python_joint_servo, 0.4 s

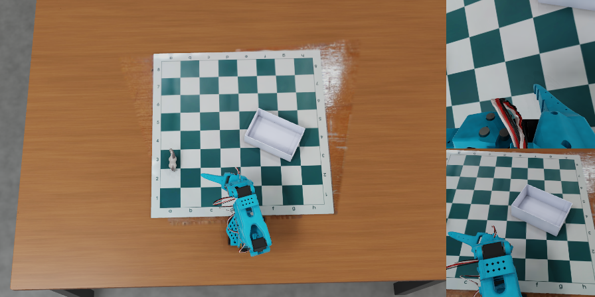R joints -17 -83 81 66 65, 121 44 51, 46 14 -87, -14 -96 -23, 111. Camera -345 58 1629, 33 1 -94, 2 -100 0
arm.servo_j([-0.296, -1.452, 1.419, 1.150, 1.127])
arm.gripper.move(0.111)

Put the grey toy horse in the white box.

arm.servo_j([-0.627, -0.513, 0.780, 1.028, 0.950])
arm.gripper.move(0.074)
